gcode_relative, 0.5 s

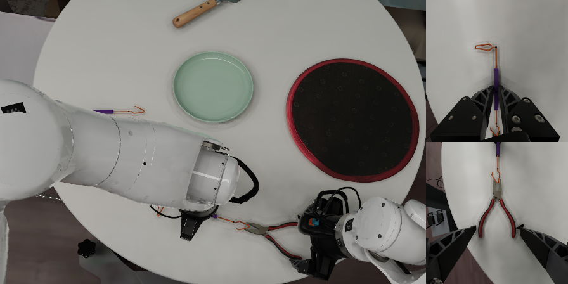R 270 -212 24, 10 32 -94, 95 -30 0, 87. L 332 -13 15, 0 1 -100, 95 -30 0, 7. Camera 148 0 865, 36 -5 -93, -2 -100 5

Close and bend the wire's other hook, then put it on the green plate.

T1 G91 G1 X0.4 Y-0.1 Z-9.2 A0.0 B0.0 C0.0 S88.0
T2 G91 G1 X-0.1 Y-0.2 Z-0.1 A0.0 B0.0 C0.0 S0.0
